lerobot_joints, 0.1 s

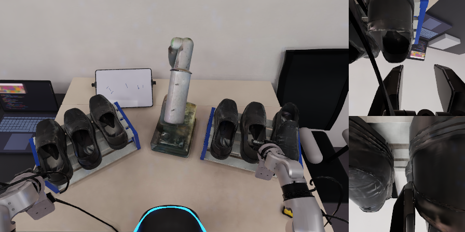R joints -78 -90 61 16 -66 -42 25, 371 -343 188, 69 -25 -68, 29 95 -5, 7. L joints -117 118 -76 7 35 -71 -65, 237 384 264, 60 43 -68, -55 84 5, 35. Camera 1 3 837, 61 -3 -79, -2 -100 2
{"right_j1.pos": -77.9, "right_j2.pos": -89.9, "right_j3.pos": 60.5, "right_j4.pos": 15.7, "right_j5.pos": -66.3, "right_j6.pos": -41.8, "right_j7.pos": 25.3, "right_grip.pos": 8, "left_j1.pos": -116.7, "left_j2.pos": 117.8, "left_j3.pos": -75.6, "left_j4.pos": 7.1, "left_j5.pos": 35.4, "left_j6.pos": -71.2, "left_j7.pos": -65.0, "left_grip.pos": 40}

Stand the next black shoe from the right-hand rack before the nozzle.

{"right_j1.pos": -80.2, "right_j2.pos": -90.5, "right_j3.pos": 59.9, "right_j4.pos": 16.2, "right_j5.pos": -66.5, "right_j6.pos": -44.7, "right_j7.pos": 25.7, "right_grip.pos": 0, "left_j1.pos": -116.7, "left_j2.pos": 117.8, "left_j3.pos": -75.6, "left_j4.pos": 7.1, "left_j5.pos": 35.4, "left_j6.pos": -71.2, "left_j7.pos": -65.0, "left_grip.pos": 40}
